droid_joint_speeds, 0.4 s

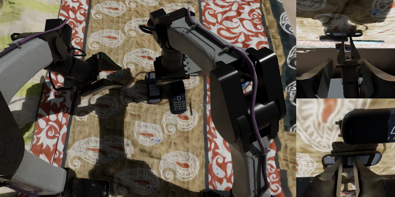R joints 29 129 103 -69 -1 110, 351 7 19, -8 -4 -100, -98 -16 9, 20. L joints 6 101 64 -51 36 -95, 327 136 85, 10 -58 -81, 98 18 0, 52. Camera 57 -2 646, 35 6 -94, 8 -100 -4

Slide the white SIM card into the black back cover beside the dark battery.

[0.00, 0.02, -0.06, 0.07, 0.01, 0.00, 0.77, 0.00, 0.00, 0.00, 0.00, 0.00, 0.00, 0.41]
